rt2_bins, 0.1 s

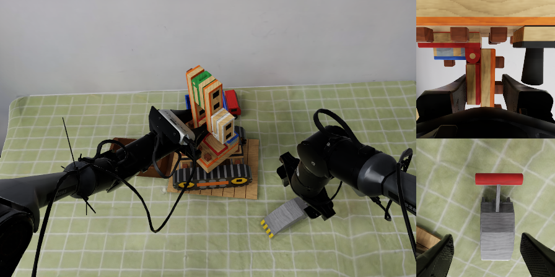R 260 -162 91, 7 -2 -100, -87 -48 -5, 66. L 402 43 179, 65 -74 -19, 75 66 0, 42. Camera 13 -3 711, 54 5 -84, 1 -100 -5

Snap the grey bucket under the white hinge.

0 128 128 128 128 128 128 84 128 128 128 128 128 128 176
